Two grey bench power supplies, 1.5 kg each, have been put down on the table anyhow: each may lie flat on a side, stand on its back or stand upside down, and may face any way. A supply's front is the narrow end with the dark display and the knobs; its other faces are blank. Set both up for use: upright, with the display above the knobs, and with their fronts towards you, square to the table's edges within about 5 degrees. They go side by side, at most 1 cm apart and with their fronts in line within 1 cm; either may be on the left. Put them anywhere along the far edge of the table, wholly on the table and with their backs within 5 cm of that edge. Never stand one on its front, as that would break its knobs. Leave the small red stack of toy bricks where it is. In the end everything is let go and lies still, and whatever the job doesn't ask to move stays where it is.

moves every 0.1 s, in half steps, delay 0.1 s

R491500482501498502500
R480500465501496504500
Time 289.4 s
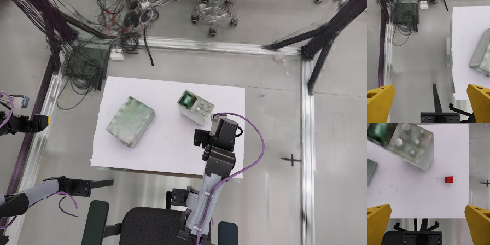C575 R528696289503589545599503488093 L351695306504588547600500490093

R442514443504478505500
R408522426507460506500
R378538448510440505500
R369546481513426501500
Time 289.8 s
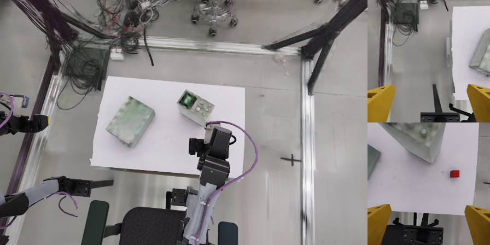C575 R521701281498590544600503498093 L351695306504588547600500490093

R368558520513422501500
R376560545515426501500
R373558559520430501500
R367558567520432503500
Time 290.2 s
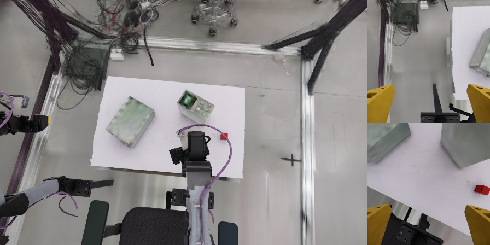C575 R500712281481589541593502537093 L351695306504588547600500490093

R364564570518436504500
R366566570519440506500
R363572569519446510500
R360578570518448513500
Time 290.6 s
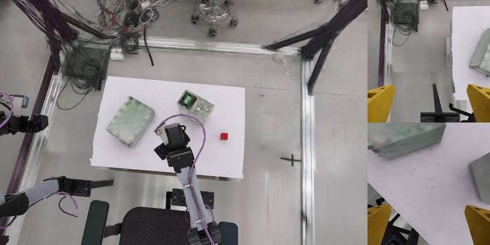C575 R481726289470588535575500566093 L351695306504588546600500490093

R366590570514454514500
R373600571513460517500
R400598563513470517500
R421590556512478519500
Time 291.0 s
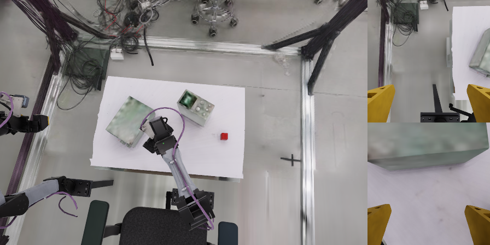C575 R463744298461588528560500580093 L351695306504588546600500490093

R446562539511484517500
R459542528510488515500
R470516516509490514500
R477504507506492511500
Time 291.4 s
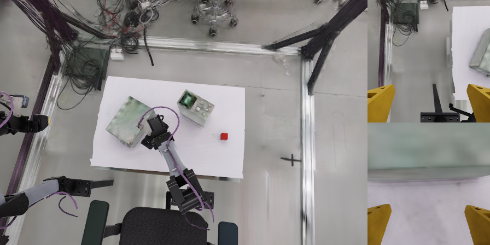C575 R457756304456585529555500583093 L351695306504588546600500490093

R481500501503492507500
R485502495500494506500
R486504492498494505500
R486504492498494505500
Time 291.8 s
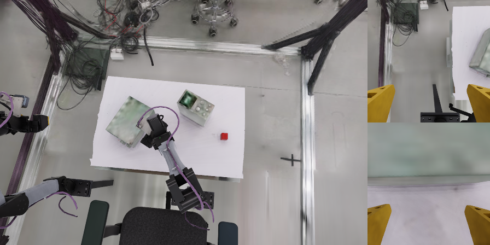C575 R456756305455584531555499584093 L351695306504588546600500490093

R488504490498494505500
R488504492498494505500
R488504490498494505500
R488504490498494505500
R488504490498494505500
R488504490498494505500
R488504490498494505500
R488504490498494505500
R477516500496492506500
R465526509498492505500
R456524514498492505500
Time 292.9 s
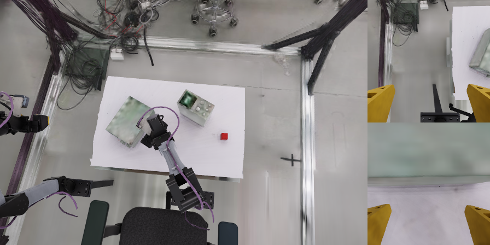C575 R456758305455584531555499584093 L351695306504588546600500490093

R449508519500494506500
R446476531507494512500
R445458540513496517500
R443458541513496517500
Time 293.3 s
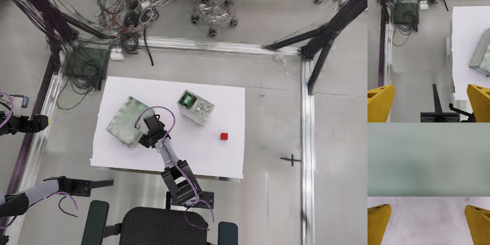C575 R451761306454584528552500585093 L351695306504588546600500490093

R439466536510496515500
R427474538508498514500
R411470548508500514500
R401466554509500514500
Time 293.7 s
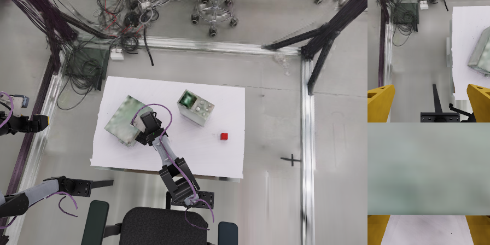C575 R447761310453583529552499586093 L351695306504588546600500490093

R398464558509502514500
R403466556509502514500
R409470554507504512500
R413474552506504511500
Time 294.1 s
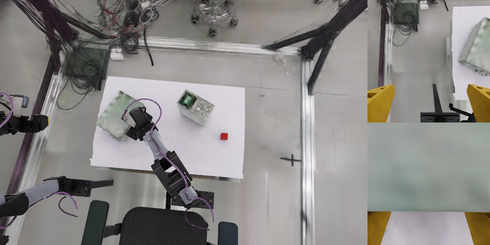C575 R435759316451582531551499586093 L351695306504588546600500490093

R415476551505506509500
R414478550505506509500
R414478550504506509500
R415480547504504509500
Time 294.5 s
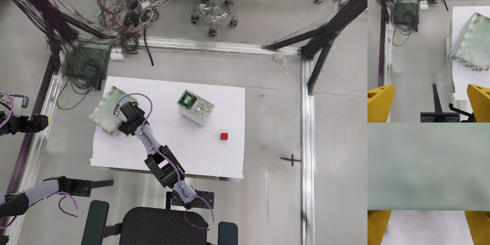C575 R425759323451581532553499585093 L351695306504588546600500490093

R415480547504504509500
R426482541505504507500
R432482536505504507500
R453484522502504506500
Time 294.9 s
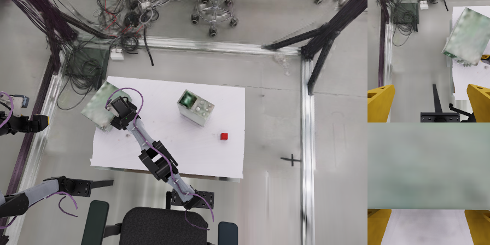C575 R415759329451581533554499584093 L351695306504588546600500490093

R467486515502504506500
R481492505500504504500
R488498502498504501500
R509508490495504498500
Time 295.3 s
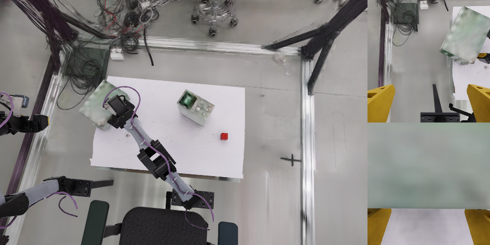C575 R413758330451581533554499584093 L351695306504588546600500490093

R528516477492504495500
R539516468492504495500
R545502466494504496500
R524468485
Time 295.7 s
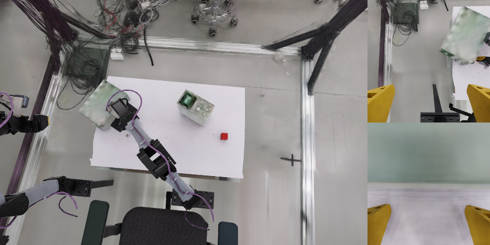C575 R417766325455585528554501584093 L351695306504588546600500490093

R509452501507504506500
R502456510509504507500
R502464510507504506500
R502464510507504506500
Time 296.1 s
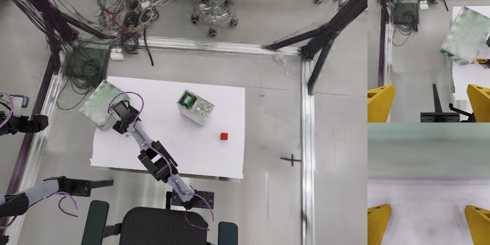C575 R419765323455585527554502584093 L351695306504588546600500490093

R500462511507504506500
R500462513507504506500
R500462511507504506500
R500462511507504506500
R500462511507504506500
R500462511507504506500
R500462513507504506500
R500464511507502506500
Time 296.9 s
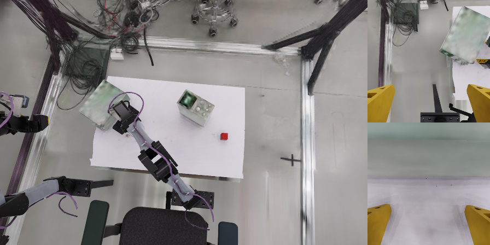C575 R419764323455585528554501584093 L351695306504588546600500490093

R501474508504502505500
R502486506
R502492506
R501492504
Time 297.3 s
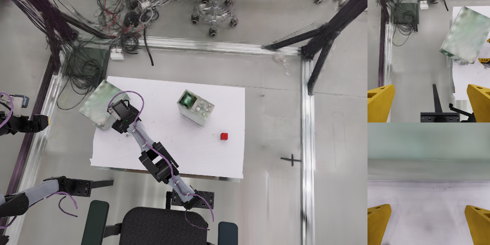C575 R419762324454584529555501584093 L351695306504588546600500490093

R501492504
R501492504
R501492504
R502492506
R501492504
R501492504
R499492503
R499492503
R511480496 L500514513502496493500
R522466490 L502528523506492487500
R545426483502500499500 L504558550510484470500
R561392479 L507572574518478457500
R578370479500498494500 L506582596526470443500
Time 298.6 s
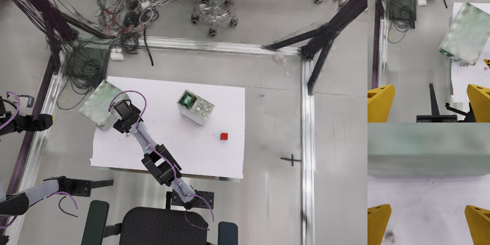C575 R422755323453583532556500583093 L351704309509590544600493494093

R588370478498496490500 L508582612533468434500
R599382480492492486500 L510580616536468426500
R602384487492490484500 L510578616538470424500
R612388490492490486500 L512576605537472416500
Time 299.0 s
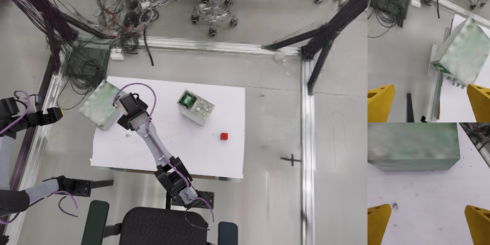C575 R436732325456582537559496581093 L351724319525582551593464511093

R619396487491488486500 L514572595538476409500
R630412483489486487500 L520562571537482400500
R636424485489484487500 L528550551536488397500
R640446486487482488500 L542524521535502395500
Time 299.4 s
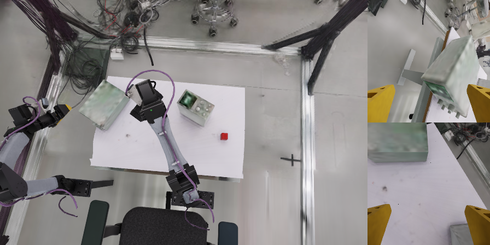C575 R457714330461584539560491579093 L353746327547562562565428523093

R636458487488482490500 L550506496533514396500
R636486492485480493500 L555492481531524411500
R632514497483480494500 L557486474530532427500
R614546502480480497500 L545480483529528453500
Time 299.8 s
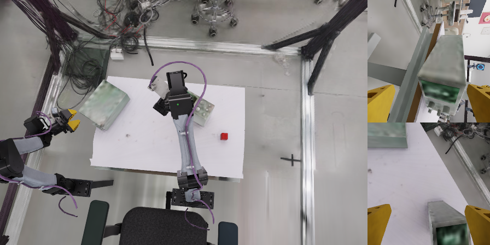C575 R484701333466584543561484578093 L361758325569530565521405522093

R592562501478480500500 L531480492529524474500
R553556499482480503500 L519470499526516490500
R525544499485480506500 L511470500520512497500
R499530498488482507500 L510476498514510497500
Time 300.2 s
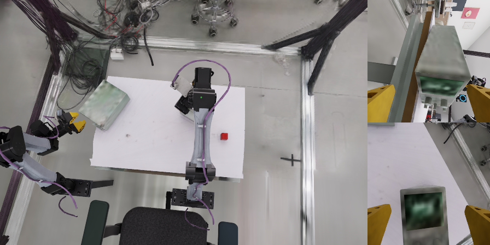C575 R503706335469587538559486579093 L364759324577514563507401513093

R488524496488484509500 L511486494507510497500
R483524494488488509500 L511490494506508498500
R485526493488490509500 L511494494503508497500
R485526493488492509500 L509496495503506497500
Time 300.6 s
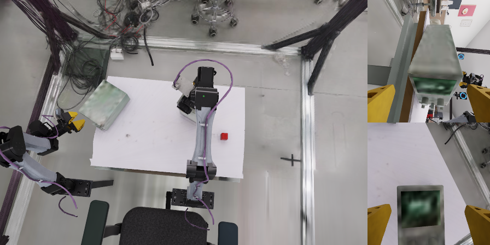C575 R504707335468587538556485582093 L364757324577511562507401509093

R485526493486492509500 L509496495501506497500
R485526495486492509500 L510498492501508497500
R485526495488492509500 L510498492501508497500
R487526494488492509500 L510500492501508497500
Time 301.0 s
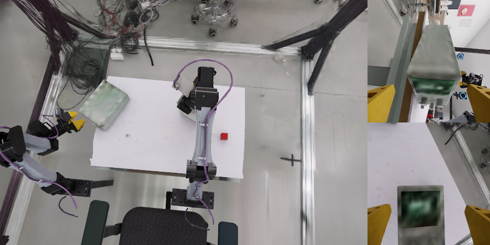C575 R503707335468587538556485582093 L364757324577511562507401509093

R487526494486492508500 L509500495501506497500
R487526494486492509500 L509500495501506497500
R487526494488492509500 L509500495499506498500
R487526494488492509500 L508500493499506498500
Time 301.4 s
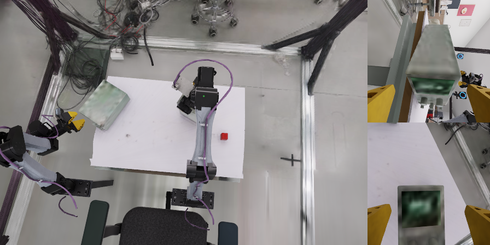C575 R504706335468587537555485582093 L364757324578511562507401508093

R485526495488492507500 L508500493499506498500
R485526495488492507500 L508500493499506498500
R485528495486492508500 L520500503499506498500
R485526495488492509500 L532500511499508498500
R485526495488492509500 L541500523499506498500
R485526495486494509500 L539502535
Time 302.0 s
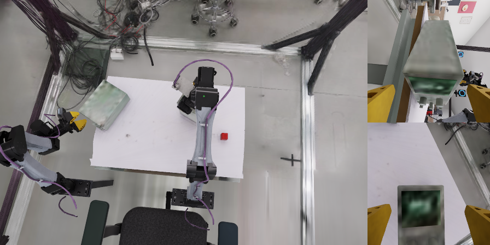C575 R504706335468587537555485582093 L368757324580510559506401509093

R485526495486494509500 L535500547
R485526495488494507500 L532496552505494502500
R485526495488492507500 L527494550505494502500
R485526495488492507500 L523494549505492502500
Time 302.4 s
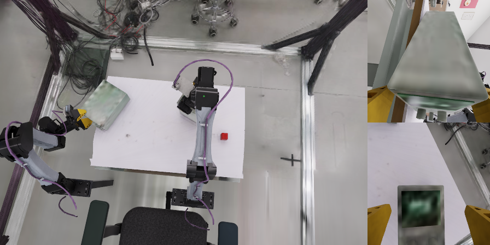C575 R504706335468587537555485582093 L375758328582511556506401510093

R485528495486494508500 L513498540505492502500
R485526495486494509500 L509498535504492500500
R485526495488494509500 L500498528504492500500
R485526495488492507500 L496496523504492500500
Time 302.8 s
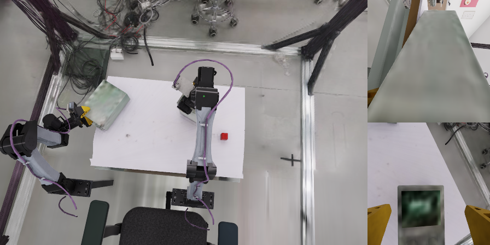C575 R504706335468587537555485582093 L379758331582511556506401510093

R485528495488492507500 L494496519505494502500
R485526495488492507500 L496496517505494502500
R485526495488494509500 L496496517505494502500
R485526495486494509500 L496496517505494502500
R485528495486494508500 L496496517505496502500
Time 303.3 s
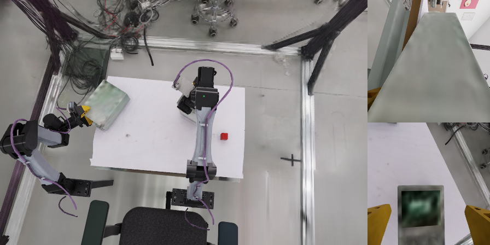C575 R504706335468587537555485582093 L379758332582511557506401510093

R485526495488492507500 L496496517505496502500
R485526495488492509500 L497496516505496502500
R485526495488494509500 L496496517505496502500
R485528495486494508500 L496496517505496502500
R485528495486494508500 L497496514505496502500
R485526495488492507500 L497496514504496500500
R485526495488492507500 L497496514504496500500
R485526495488494507500 L497496514505496502500
R485528495486494508500 L498496507505496502460
R485528495486494509500 L500498500505496502460
R485526495488492507500 L501480502516498503460
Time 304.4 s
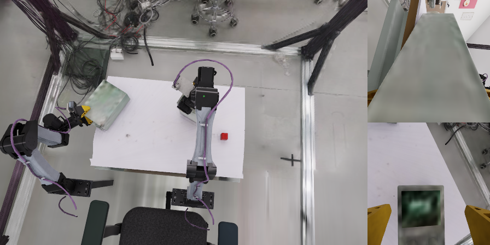C575 R504706335468587537555485582093 L379757332582510557506401509084

R485526495488492507500 L500456506527500505460
R485526495488494507500 L502438510540500509460
R485526495488494509500 L504420511549502511490
R485526495486494509500 L507408508558502519490
